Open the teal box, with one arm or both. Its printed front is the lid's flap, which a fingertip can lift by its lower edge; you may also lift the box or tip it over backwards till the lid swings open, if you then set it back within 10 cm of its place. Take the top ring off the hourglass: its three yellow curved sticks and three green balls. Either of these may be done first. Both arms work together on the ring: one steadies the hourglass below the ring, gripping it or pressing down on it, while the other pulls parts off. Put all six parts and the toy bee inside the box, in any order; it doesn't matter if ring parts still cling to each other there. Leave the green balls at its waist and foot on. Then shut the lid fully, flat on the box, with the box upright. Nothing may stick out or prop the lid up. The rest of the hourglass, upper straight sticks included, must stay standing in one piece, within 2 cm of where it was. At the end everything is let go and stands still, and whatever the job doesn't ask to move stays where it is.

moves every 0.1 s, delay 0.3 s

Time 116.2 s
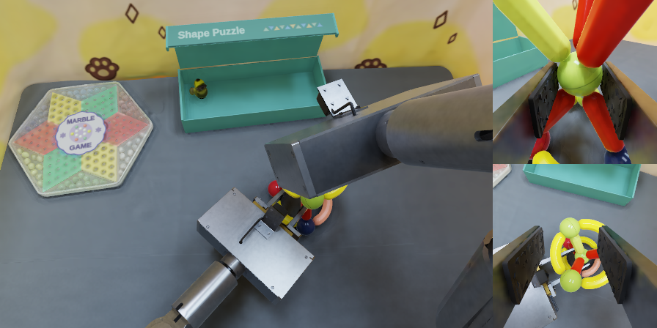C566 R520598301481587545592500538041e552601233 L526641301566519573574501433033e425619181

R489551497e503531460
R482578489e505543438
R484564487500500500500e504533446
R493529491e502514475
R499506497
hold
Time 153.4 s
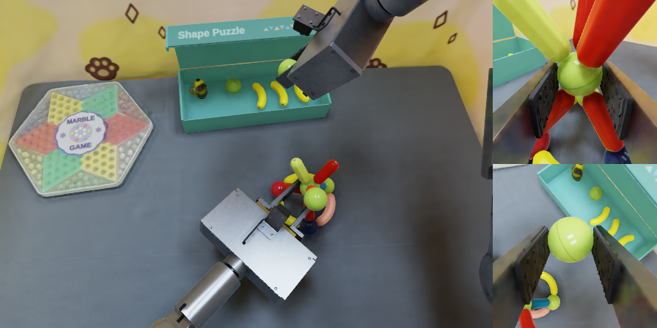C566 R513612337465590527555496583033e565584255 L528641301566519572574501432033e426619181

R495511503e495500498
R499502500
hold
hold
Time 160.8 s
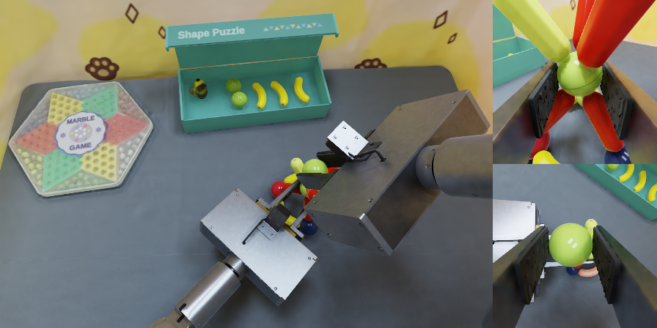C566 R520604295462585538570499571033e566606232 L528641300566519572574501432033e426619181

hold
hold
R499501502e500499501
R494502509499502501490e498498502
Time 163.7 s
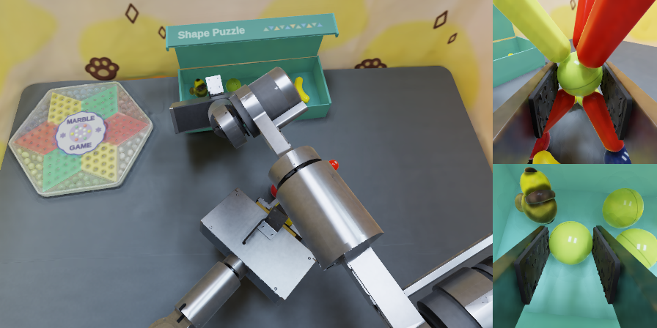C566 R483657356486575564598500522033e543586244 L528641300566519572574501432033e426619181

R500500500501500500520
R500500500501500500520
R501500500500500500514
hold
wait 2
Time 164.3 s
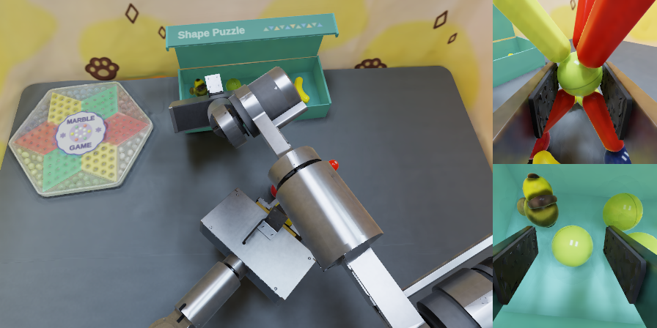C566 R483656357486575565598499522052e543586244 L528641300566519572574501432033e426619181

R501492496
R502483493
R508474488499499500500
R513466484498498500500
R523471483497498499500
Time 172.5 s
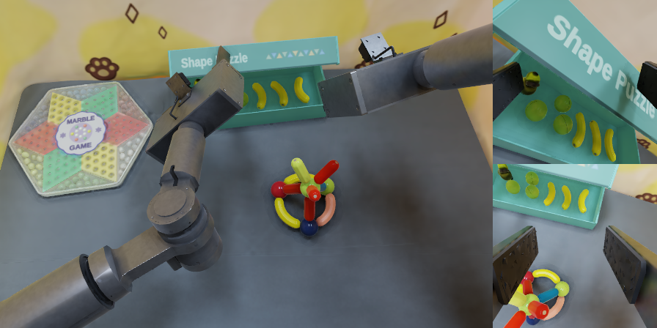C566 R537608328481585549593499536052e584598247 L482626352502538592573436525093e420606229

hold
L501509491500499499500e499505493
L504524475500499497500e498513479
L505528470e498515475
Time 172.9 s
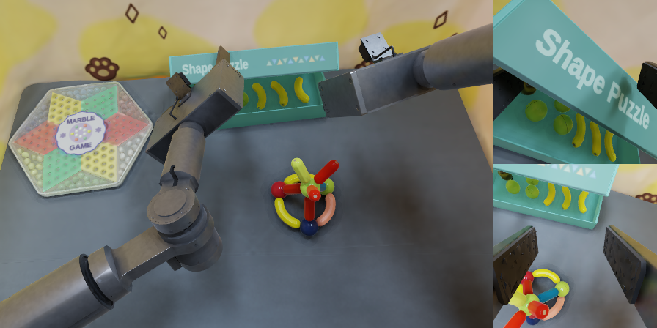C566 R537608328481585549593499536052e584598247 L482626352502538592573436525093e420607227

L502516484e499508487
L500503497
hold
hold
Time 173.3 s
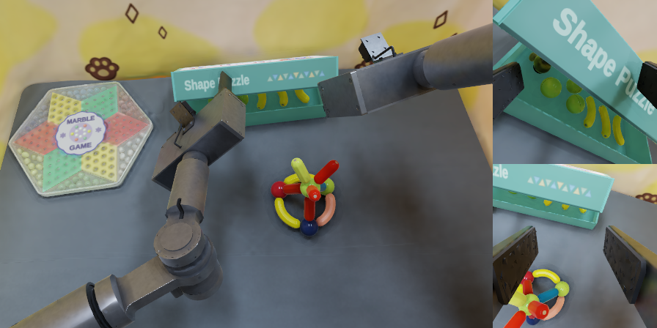C566 R537608328481585549593499536052e584598247 L483634343502538592571435526093e419610222

hold
hold
L508516496498505502500e496502499
L522546488493516506500e488505497
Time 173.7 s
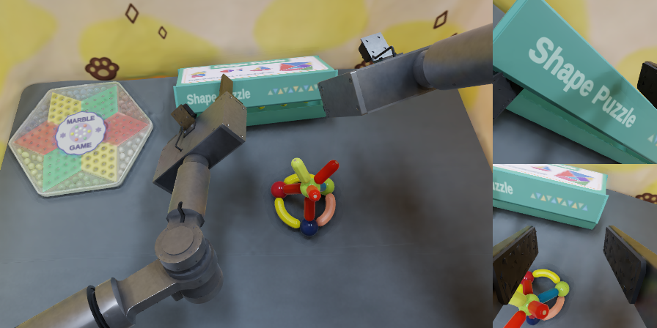C566 R537608328481585549593499536052e584598247 L483634344502538592571434526093e418610221

L522552484492517507500e486506496
L509525491496508502500e493503498
L501505499
hold
hold
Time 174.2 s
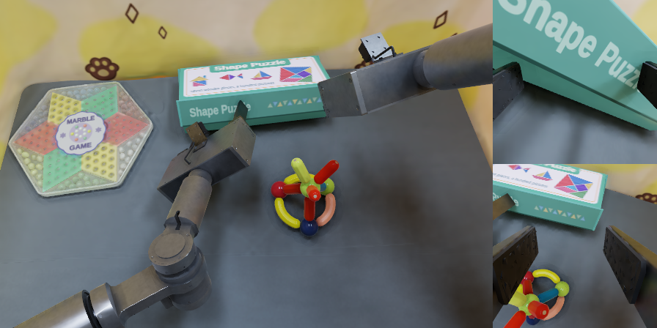C566 R537608328481585549593499536052e584598247 L489650339515546587579442517093e415612221

hold
L503497490e502505489
L502492472500501500500e505514466
L493489462e506519449
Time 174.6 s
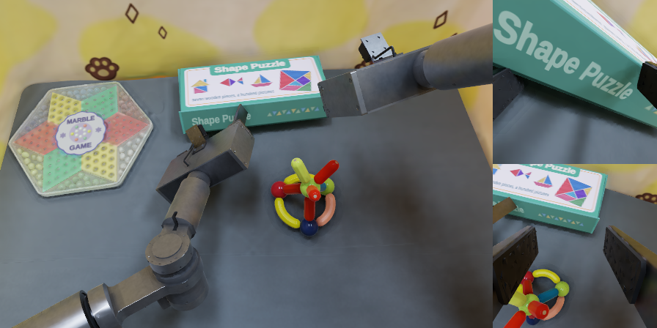C566 R537608328481585549593499536052e584598247 L489650339516546587579441517093e415613218

L489490470e505514457
L493498486e502506480
L499501497
hold
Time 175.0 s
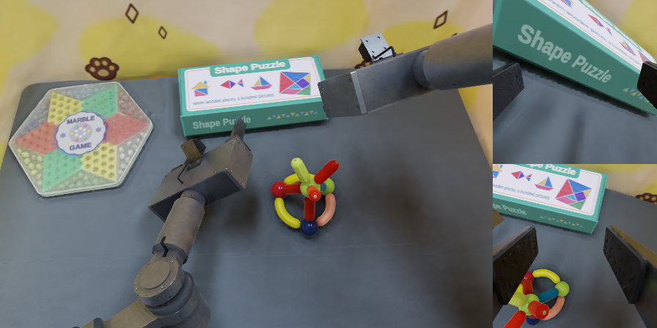C566 R537608328481585549593499536052e584598247 L487645327517546587580441516093e416617207

hold
hold
hold
hold
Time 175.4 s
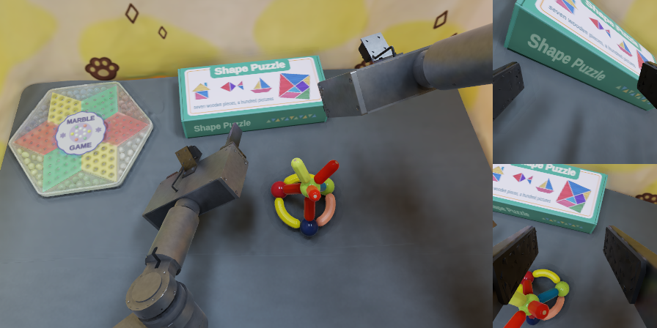C566 R537608328481585549593499536052e584598247 L486645327517546587580442516093e416618203

hold
hold
hold
hold
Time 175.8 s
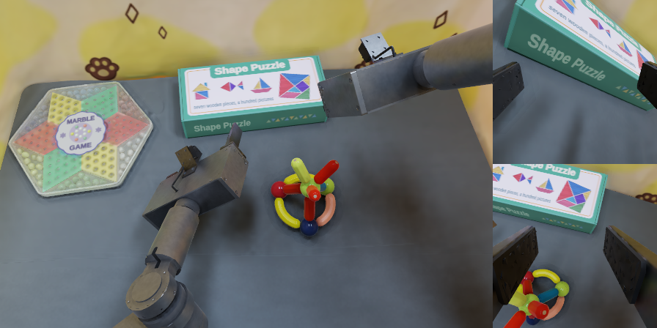C566 R537608328481585549593499536052e584598247 L486645327517546587580442516093e416618203

hold
hold
hold
hold
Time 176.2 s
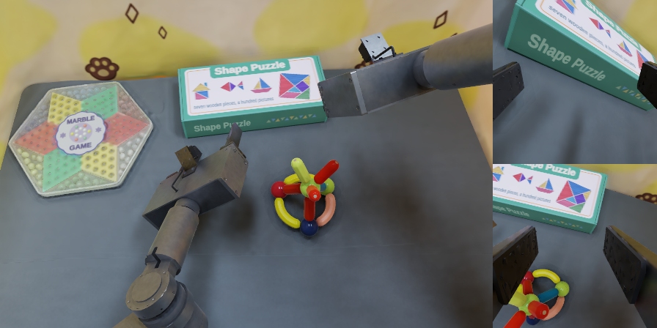C566 R537608328481585549593499536052e584598247 L486645327516546587580442516093e416618203

done
